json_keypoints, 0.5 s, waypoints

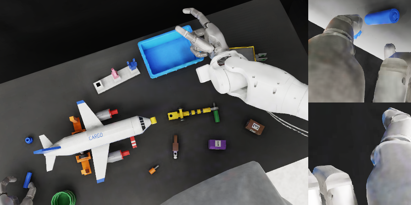R 606 -152 196, 63 78 7, -66 49 57, 94, tips -57 -47 197, -57 -158 195, -19 -80 96, 0 -82 92, 20 -88 81. L 340 474 33, 51 -34 -79, 56 83 0, 42, tips -45 76 198, -45 128 199, -17 78 100, 1 80 93, 21 83 84. Camera 256 60 998, 19 -7 -98, -35 -94 0
{"right": {"points": [530.6, -245.1, 187.3, 643.8, -179.7, 163.4, 568.0, -124.3, 228.1], "thumb": [-57.1, -47.1, 197.5], "index": [-56.5, -157.7, 195.3], "middle": [-19.2, -79.8, 96.3], "ring": [0.2, -82.1, 92.4], "little": [20.0, -87.5, 80.8]}, "left": {"points": [278.8, 515.2, 127.6, 357.2, 499.8, 32.8, 322.0, 448.2, 32.7], "thumb": [-45.5, 76.0, 197.8], "index": [-45.1, 128.4, 199.1], "middle": [-16.7, 78.4, 100.2], "ring": [1.1, 79.7, 92.8], "little": [20.8, 82.5, 84.4]}}

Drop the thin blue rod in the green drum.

{"left": {"points": [283.1, 511.7, 118.5, 358.7, 492.9, 23.1, 327.7, 447.6, 23.3], "thumb": [-43.9, 79.3, 196.7], "index": [-43.3, 123.8, 198.2]}}
